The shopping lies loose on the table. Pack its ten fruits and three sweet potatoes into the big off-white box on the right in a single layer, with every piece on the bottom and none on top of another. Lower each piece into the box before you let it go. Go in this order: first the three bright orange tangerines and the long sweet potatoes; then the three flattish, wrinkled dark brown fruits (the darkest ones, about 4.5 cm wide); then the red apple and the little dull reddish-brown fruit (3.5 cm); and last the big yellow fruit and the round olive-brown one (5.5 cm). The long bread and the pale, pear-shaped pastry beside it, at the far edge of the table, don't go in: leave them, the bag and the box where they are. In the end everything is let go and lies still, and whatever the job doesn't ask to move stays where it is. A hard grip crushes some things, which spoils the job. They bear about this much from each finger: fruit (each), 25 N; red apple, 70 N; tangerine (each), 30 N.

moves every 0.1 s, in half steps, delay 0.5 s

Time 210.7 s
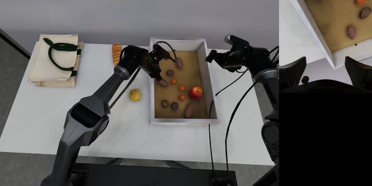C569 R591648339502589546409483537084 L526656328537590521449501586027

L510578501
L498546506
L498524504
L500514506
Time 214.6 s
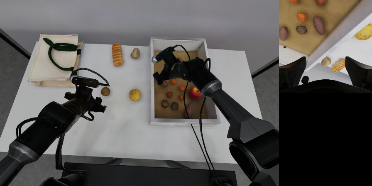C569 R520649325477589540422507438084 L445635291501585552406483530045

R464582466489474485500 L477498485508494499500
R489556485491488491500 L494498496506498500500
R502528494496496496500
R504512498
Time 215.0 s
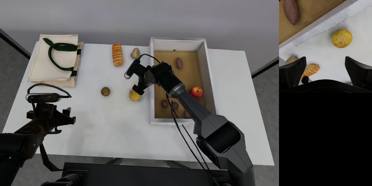C569 R496664317477594525451511413084 L420633278487581558402480507045

R502510498
R502506500
R502506500
R502506500
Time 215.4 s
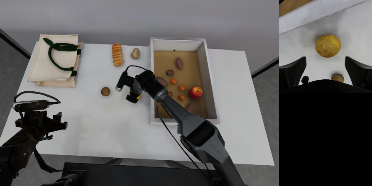C569 R492674313480596518462509408084 L417632276486579559402479505045

R502504500
R502504500
R502504500
R500504500
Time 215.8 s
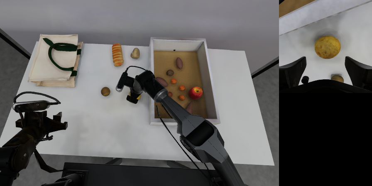C569 R492674313480596518462509408084 L417632276486579560402479504045

hold
hold
hold
hold
hold
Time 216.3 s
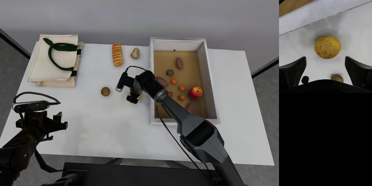C569 R492675313480596517462509408084 L417632276486578561402479504045

hold
hold
hold
R502518500
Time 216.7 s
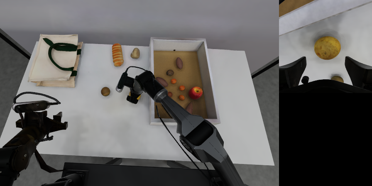C569 R492675313480596517462509408084 L417632276486578561402479504045

R500534500
R500554502
R500570502
R500568500
R500558500
R498540500
R498526500
R498516500
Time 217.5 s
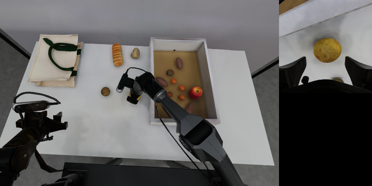C569 R492681313480597517462508408084 L417632276486578561402479504045

R498510500
R498506498500500500477
R498506498500500500477
R498504500502500500488
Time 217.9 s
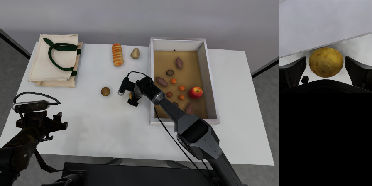C569 R492688313481597517462508408084 L417632276486578561402479504045

R498504500502500500495
hold
hold
hold
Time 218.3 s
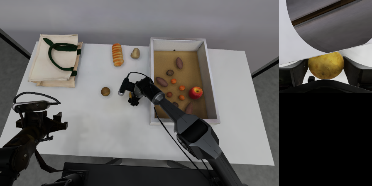C569 R492689313480597517462508408066 L417632276486578561402479504045

R496488500502498500507
R494472500
R499412510504502504500
R503352518506508506500
R530312534509528509500
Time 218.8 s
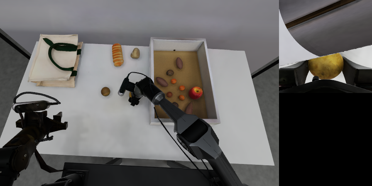C569 R492689313480597517462508408064 L417632276486578561402479504045

R559294552511548513500
R610334567509568515500
R649380575507578516500
R671446571503578512500
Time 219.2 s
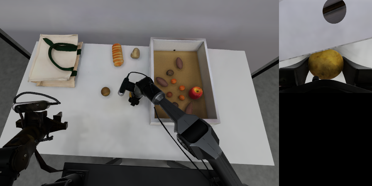C569 R492684313481597516461507408064 L417632276486578561402479504045

R677492567499572508500
R672522561496570506500
R666534558494568506500
R662534560494572506500
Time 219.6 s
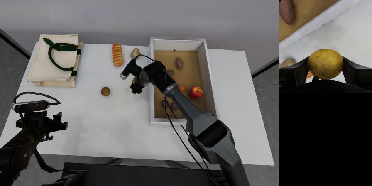C569 R504657322480594527434508425064 L417632276486578561402479504045

R660538560494576506500
R658562554492578504500
R653580548492578504500
R614590533492558503500
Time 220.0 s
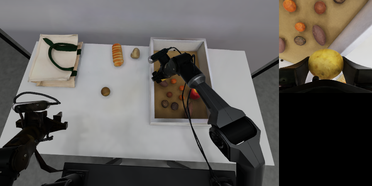C569 R533661331490595530409503458064 L417632276486578561402479504045

R577594519494540500500
R537564510498518498500
R509532509502506500500
R501504512
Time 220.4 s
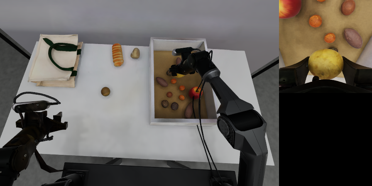C569 R558673340500596527400500500064 L417632276486578561402479504045

R499498512
R499498510504500500519
R501498508504500498519
R500496506502500498510
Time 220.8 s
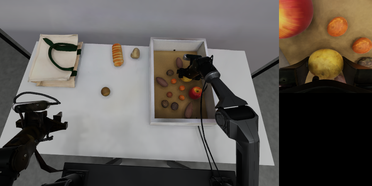C569 R568688340504597522402500517064 L417632276486578561402479504045

R500494504
R502496502
R502494502
R500494500
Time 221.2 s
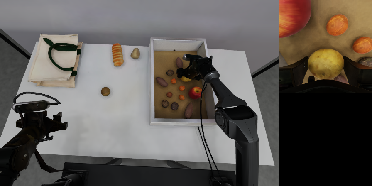C569 R568688341504597524401500517082 L417632276486578561402479504045

hold
hold
hold
hold
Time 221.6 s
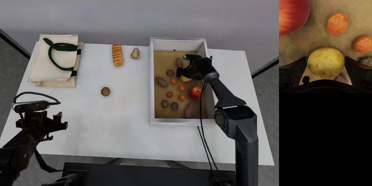C569 R568688341504597525402500517082 L417632276486578561402479504045

hold
hold
R504484502
R506466502
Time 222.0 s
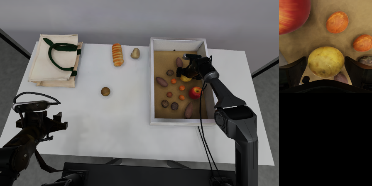C569 R568688341505597524402501517082 L417632276486578561402479504045

R474414502506492504500
R440364502514484505500
R388356497525470512500
R347376488529460516500
R326416475531452520486
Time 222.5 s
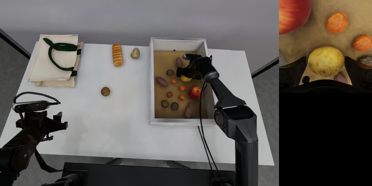C569 R568687341505597523402501517082 L417632276486578561402479504045

R322442467533450520486
R325450463537450522493
R325448465540450524500
R322458475542452523500
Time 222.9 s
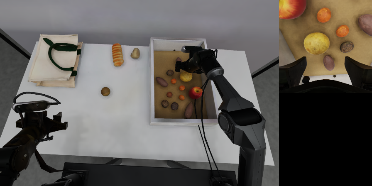C569 R555666342498594534400496505082 L417632276486578561402479504045

R319468485543456521500
R317488492539462518500
R319510495535466512500
R325530489529470510500
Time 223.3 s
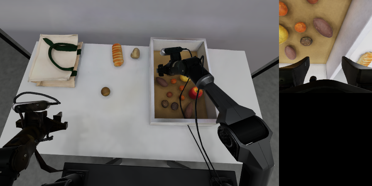C569 R526659335476586545404487474069 L417632276486578561402479504045

R331536483525474508500
R334542468523476511500
R333546458521476513500
R357550453519480511500
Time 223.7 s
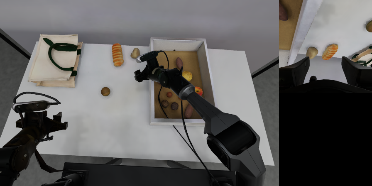C569 R494657333456572554415486449069 L417632276486578561402479504045

R381552449515482509500
R426538467510490505500
R465522490506496506500
R491504509504502506500
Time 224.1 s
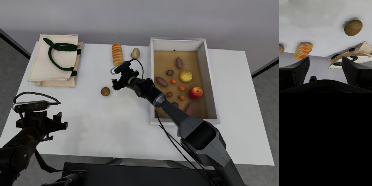C569 R465667328444563553426489434069 L417632276486578561402479504045

R501490516504502506500
R503486514504502506500
R503488514504502504500
R505488514504504504500
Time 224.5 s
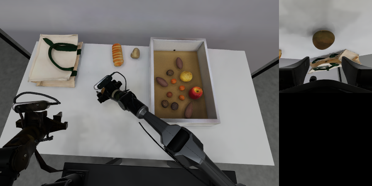C569 R449677318438560550433491427069 L417632276486578561402479504045

R505488514504504504500
R505492512
R504496508
R504498506
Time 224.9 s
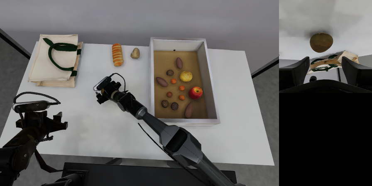C569 R449677319437560550433491426069 L417632276486578561402479504045

hold
hold
hold
hold
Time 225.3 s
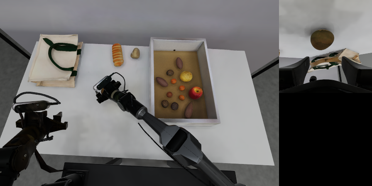C569 R449676320437558552432491427069 L417632276486578561402479504045

R500522500
R498546500
R498564500
R498576498
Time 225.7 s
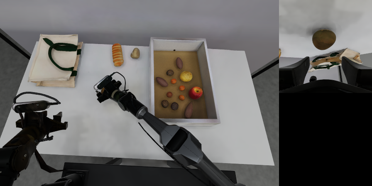C569 R449676320437558552432491427069 L417632276486578561402479504045

R498560496
R496540496
R494518498
R492506499
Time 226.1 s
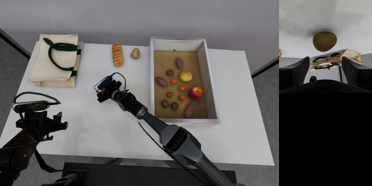C569 R449680321437557553432492428069 L417632276486578561402479504045

R494500498
R494500496
R494502496500498502475
R496502496500498500475
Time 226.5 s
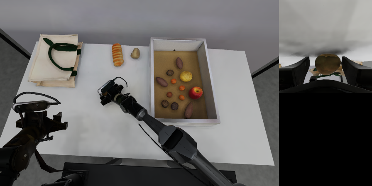C569 R450689320438559552431492428069 L417632276486578561402479504045

R496502496500498500488
R498502498
R498502496
hold
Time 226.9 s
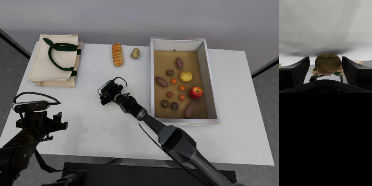C569 R450689321437558552432492428056 L417632276486578561402479504045

hold
hold
hold
R500486498498500500495
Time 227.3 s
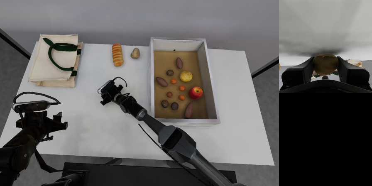C569 R449689321437557552432492427046 L417632276486578561402479504045

R502470500498500500507
R540434530498504498500
R578400563500508496500
R616382591502510498500
R637382608504514500500
